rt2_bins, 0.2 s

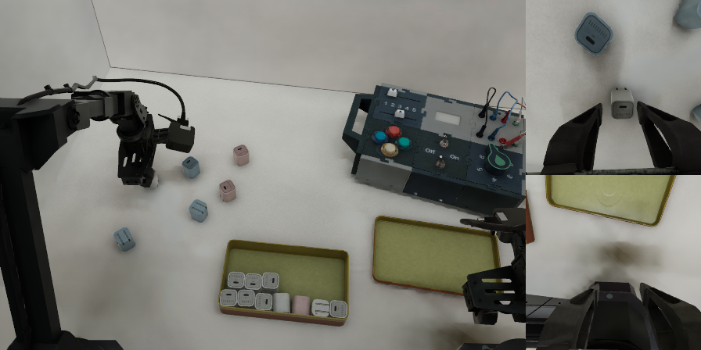R 105 -297 143, 0 0 -100, 1 -100 0, 52. L 433 284 35, 1 0 -100, -100 0 -1, 45. Camera -110 44 820, 57 0 -82, 0 -100 0

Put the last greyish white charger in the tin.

0 128 128 128 128 128 128 57 128 128 128 128 129 128 110
